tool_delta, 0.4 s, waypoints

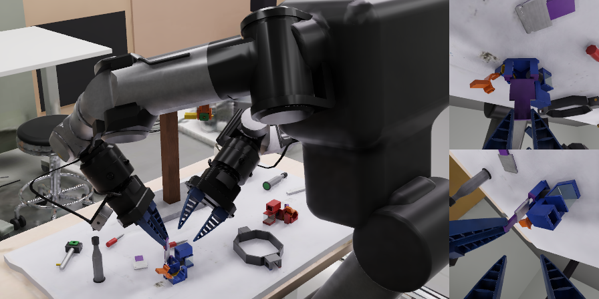R -73 666 1116, -54 53 -66, 75 66 -8, 38. L -130 682 1114, 55 83 -10, 16 1 99, 17. Camera 768, 0 40 92, 100 0 0

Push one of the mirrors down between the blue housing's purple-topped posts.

R500500500500500500499 L503500505500502500483
